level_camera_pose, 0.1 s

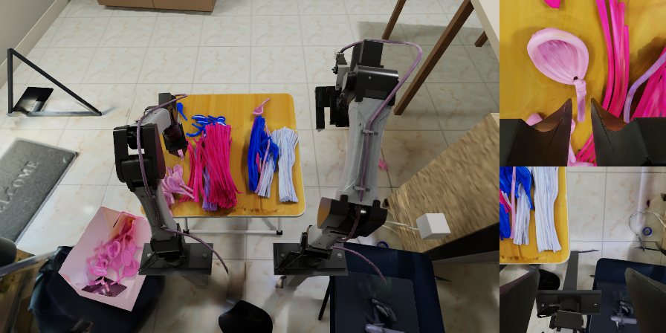R 218 589 460, 0 87 49, 100 -1 0, 87. L -283 880 569, -7 97 23, 96 0 29, 18. Camera 914, -2 87 50, 100 2 0
R554647365500587549600499500087 L429720392493597523596500529018

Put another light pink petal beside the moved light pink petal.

L429722391493598521596500530019
